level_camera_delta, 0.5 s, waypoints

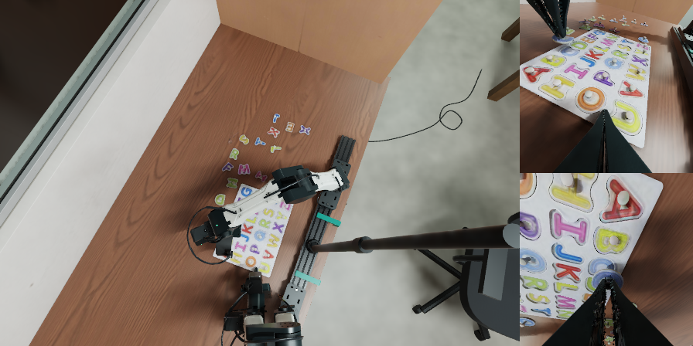R -112 1068 104, -2 100 0, -100 -2 4, 8. L -8 1097 -47, 1 47 88, 99 -13 6, 0. Camera 1115, 0 96 29, 100 0 0

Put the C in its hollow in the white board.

R509514494500496495492 L502518490487501498500
